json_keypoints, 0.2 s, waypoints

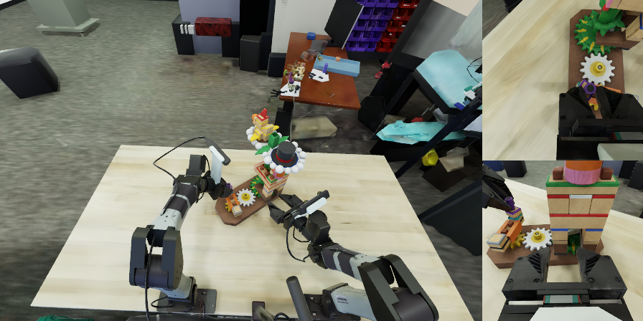R 353 -69 112, 80 57 -22, 58 -82 -1, 47. L 395 132 133, 44 -54 -71, -78 -63 0, 18. Camera -58 76 865, 63 1 -78, 4 -100 2
{"right": {"points": [257.0, -137.3, 137.7, 333.2, -42.1, 112.1, 371.9, -96.8, 111.4]}, "left": {"points": [342.8, 197.4, 218.9, 380.7, 120.2, 133.2, 410.1, 143.9, 133.2]}}

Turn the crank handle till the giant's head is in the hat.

{"right": {"points": [271.2, -125.4, 144.9, 349.3, -30.9, 123.6, 386.9, -85.0, 123.0]}, "left": {"points": [342.8, 197.4, 219.0, 381.9, 121.2, 133.2, 409.0, 142.9, 133.2]}}
